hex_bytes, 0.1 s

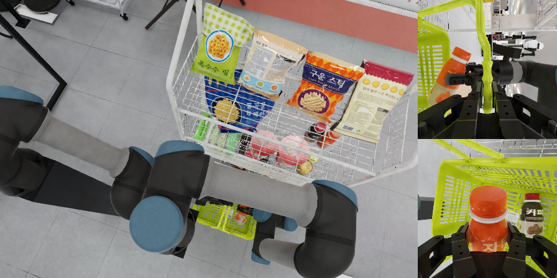R 176 1355 104, -56 79 24, 81 59 -5, 48. L 94 1265 124, 97 12 -20, 11 -99 -2, 12. Camera 1710, 0 94 33, 100 0 0

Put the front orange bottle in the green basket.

7FF8069077F9800808E93800800800800800800FFF
